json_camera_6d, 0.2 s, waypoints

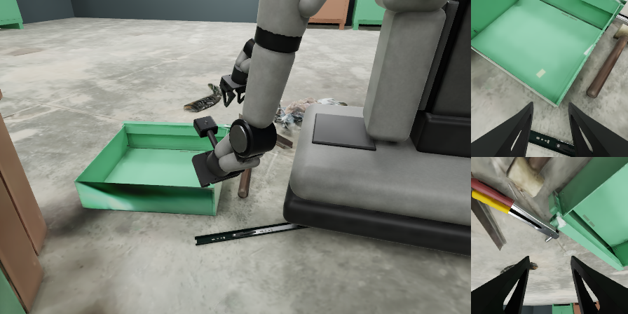R -8 -186 1022, -24 66 71, -79 30 -54, 53. L -63 40 726, -32 29 90, 88 -27 40, 45. Camera 543, 0 -87 -50
{"right": {"position": [-0.008, -0.186, 1.022], "rotation": [0.569, 0.692, -0.444, -0.786, 0.299, -0.541], "gripper": 0.053}, "left": {"position": [-0.063, 0.040, 0.726], "rotation": [-0.356, -0.919, 0.169, 0.878, -0.267, 0.397], "gripper": 0.045}}

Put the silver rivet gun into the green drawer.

{"right": {"position": [-0.009, -0.194, 1.042], "rotation": [0.232, 0.688, -0.687, -0.970, 0.106, -0.220], "gripper": 0.062}, "left": {"position": [-0.042, 0.056, 0.715], "rotation": [-0.078, -0.945, 0.318, 0.996, -0.064, 0.057], "gripper": 0.046}}
